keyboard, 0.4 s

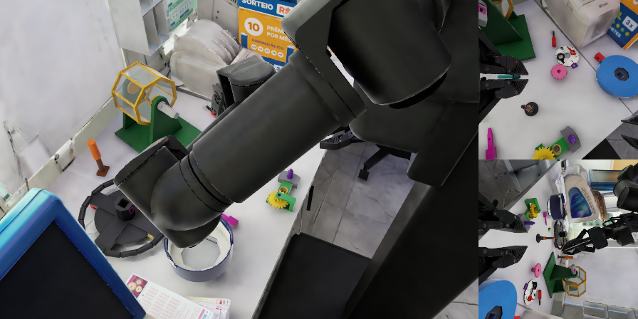R 219 774 713, -94 17 -31, -31 0 95, 25. L -22 728 680, -11 92 37, 46 37 -80, 7. Camera 847, 0 77 64, 100 0 0

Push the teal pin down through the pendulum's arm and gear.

R> x1 L> d22 r18 s22 i11 q10 l5 x7
